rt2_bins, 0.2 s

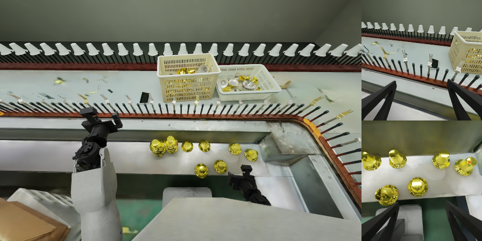R 239 -260 222, 64 -5 -76, -8 -100 0, 81. L 458 409 509, 94 23 -26, 24 -97 0, 90. Base. Head 0 58. Camera 160 61 944, 53 0 -85, 0 -100 0

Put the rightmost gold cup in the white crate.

0 128 128 128 128 128 128 29 128 128 128 128 128 128 2 136 128 128 128 128
